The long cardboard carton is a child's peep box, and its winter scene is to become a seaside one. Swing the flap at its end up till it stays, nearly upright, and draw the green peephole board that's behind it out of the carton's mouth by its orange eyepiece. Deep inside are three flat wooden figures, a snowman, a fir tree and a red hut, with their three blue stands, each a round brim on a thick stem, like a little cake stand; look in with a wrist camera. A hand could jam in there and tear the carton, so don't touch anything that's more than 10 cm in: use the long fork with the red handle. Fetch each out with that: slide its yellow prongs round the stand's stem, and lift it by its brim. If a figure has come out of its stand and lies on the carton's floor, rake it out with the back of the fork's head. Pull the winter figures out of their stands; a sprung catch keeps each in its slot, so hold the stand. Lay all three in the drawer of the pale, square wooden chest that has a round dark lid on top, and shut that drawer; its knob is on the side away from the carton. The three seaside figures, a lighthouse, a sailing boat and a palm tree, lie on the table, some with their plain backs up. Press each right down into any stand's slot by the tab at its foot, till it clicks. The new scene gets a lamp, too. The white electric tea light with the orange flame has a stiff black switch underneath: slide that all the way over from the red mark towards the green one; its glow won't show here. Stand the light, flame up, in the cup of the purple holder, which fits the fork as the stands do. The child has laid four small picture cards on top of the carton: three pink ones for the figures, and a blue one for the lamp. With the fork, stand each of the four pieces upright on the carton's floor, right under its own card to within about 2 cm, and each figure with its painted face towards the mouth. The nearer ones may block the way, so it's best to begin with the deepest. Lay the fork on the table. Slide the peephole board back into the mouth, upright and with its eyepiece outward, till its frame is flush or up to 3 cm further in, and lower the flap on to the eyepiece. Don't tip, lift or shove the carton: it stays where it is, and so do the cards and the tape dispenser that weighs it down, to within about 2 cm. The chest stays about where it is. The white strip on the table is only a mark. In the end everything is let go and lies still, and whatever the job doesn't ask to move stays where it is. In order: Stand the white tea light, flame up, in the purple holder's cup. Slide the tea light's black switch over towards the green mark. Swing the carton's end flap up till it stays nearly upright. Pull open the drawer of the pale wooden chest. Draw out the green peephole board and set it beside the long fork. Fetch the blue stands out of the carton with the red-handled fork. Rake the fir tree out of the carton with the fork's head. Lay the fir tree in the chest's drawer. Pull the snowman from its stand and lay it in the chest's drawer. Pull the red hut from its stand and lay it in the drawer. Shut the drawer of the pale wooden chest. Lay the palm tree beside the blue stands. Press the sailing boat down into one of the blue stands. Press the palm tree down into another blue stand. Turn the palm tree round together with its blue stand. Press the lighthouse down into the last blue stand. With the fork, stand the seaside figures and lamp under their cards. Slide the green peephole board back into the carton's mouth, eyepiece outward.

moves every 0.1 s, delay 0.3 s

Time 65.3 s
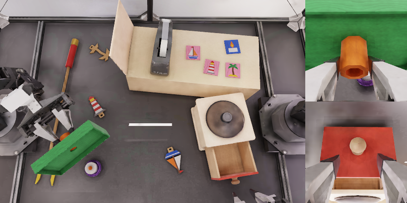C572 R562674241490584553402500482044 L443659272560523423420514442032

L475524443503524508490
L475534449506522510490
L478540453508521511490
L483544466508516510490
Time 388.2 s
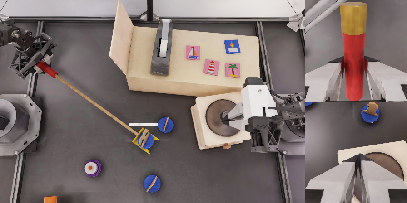C572 R544638284444583502500498600000 L407685340500600499558500581022

L465504504499493501490
L464504504498493501490
L462504505498493500490
L465503504498493500490
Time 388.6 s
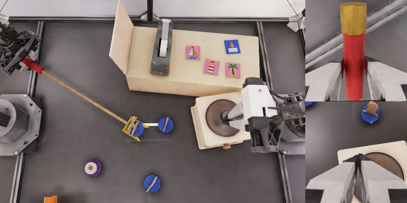C572 R544638284444583502500498600000 L396685343500600500553500585022

L465501507499492500490
L464501509499492500490
L467501508499492500490
L465501508499491500490
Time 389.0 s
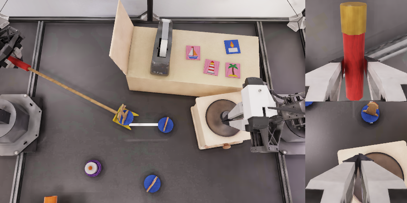C572 R544638284444583502500498600000 L384686345500600499546501589022

L463500509500490500490
L466500508500490501490
L466501507499488500490
L465503508499486500490
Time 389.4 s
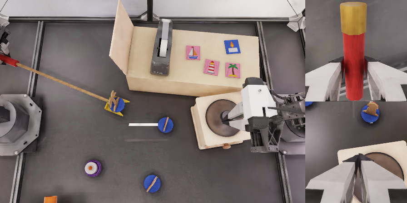C572 R544638284444583502500498600000 L371686349500600499537501593022

L478505505499484500490
L495507503500483500490
L516505501500490500490
L530504498500496500490
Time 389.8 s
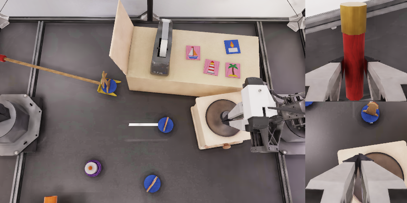C572 R544638284444583502500498600000 L360686352500600498523502597022

L539504494
L540502492
L540502492
L540502491
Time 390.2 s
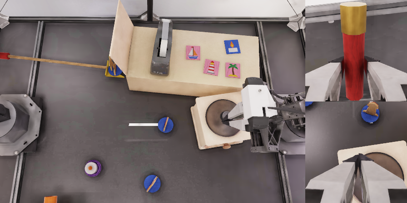C572 R544638284444583502500498600000 L365687353500600499511501599022

L540502490
L540501490
L540501490
L540502490
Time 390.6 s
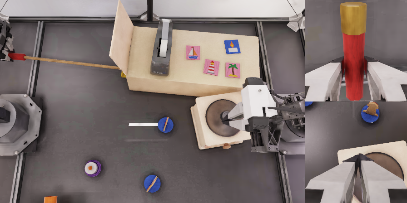C572 R544638284444583502500498600000 L377687352500600499511501599022

L540502489
L539502488
L539501490
L539502491
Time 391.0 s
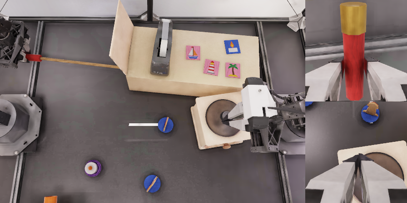C572 R544638284444583502500498600000 L391686351500600500511500599022

L539501493
L540501495
L540500495
L540500494
